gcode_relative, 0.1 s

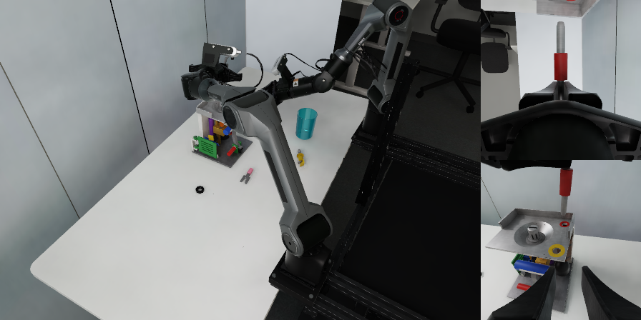R 355 -128 192, 88 20 -42, 22 -98 0, 28. L 462 -97 285, 19 -95 -26, 98 20 1, 7. Camera -106 758 851, 37 -63 -69, -86 -51 0

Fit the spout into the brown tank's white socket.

T1 G91 G1 X0.0 Y0.0 Z0.0 A-0.1 B0.0 C0.1 S26.8
T2 G91 G1 X0.8 Y1.2 Z-4.5 A0.0 B0.0 C0.0 S0.0
